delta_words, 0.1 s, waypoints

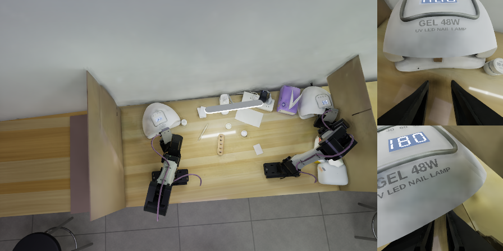R 779 1397 383, 19 62 76, 97 1 -25, 18. L -123 1387 255, -30 69 66, 91 0 42, 39. Camera 1423, 0 97 23, 100 0 0

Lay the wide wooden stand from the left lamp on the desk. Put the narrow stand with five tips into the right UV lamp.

R left 2 down 3 near 2 tipaway 0 close 15 L left 1 tipaway 0 close 1
